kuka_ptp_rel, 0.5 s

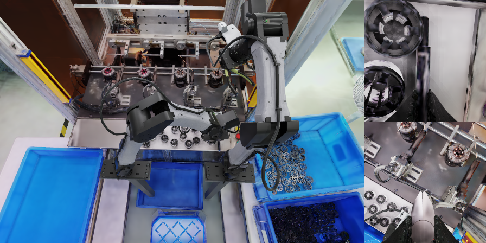R joints 5 88 116 -92 -11 -23, 300 -162 344, 40 23 -89, 49 -87 -1, 21. L joints -70 116 73 -27 -6 -71, 165 -184 19, 21 -29 -93, 0 -96 29, 11. Camera -199 -24 856, 46 1 -89, 3 -100 0

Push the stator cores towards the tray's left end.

R: GRIP(0.0)
L: PTP_REL {A1 4.10, A2 -10.35, A3 -12.99, A4 0.50, A5 -0.04, A6 4.28}
L: GRIP(0.0)
